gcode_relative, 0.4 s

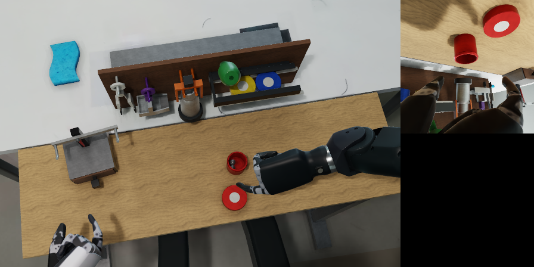R 386 -87 100, 50 47 -73, -61 79 8, 79, tips 6 80 176, 8 173 185, -6 95 121, -25 98 124, -43 98 120. L 309 287 161, 92 21 -34, 21 -98 -3, 45, tips 4 109 164, 5 176 168, 14 112 108, 34 115 106, 51 120 104. Camera 182 60 1021, 31 -4 -95, -13 -99 0

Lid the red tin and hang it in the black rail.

T1 G91 G1 X-26.9 Y15.9 Z-23.0 A-1.3 B-1.2 C6.3 S78.0
T2 G91 G1 X0.0 Y0.0 Z0.0 A0.0 B0.0 C0.0 S48.3
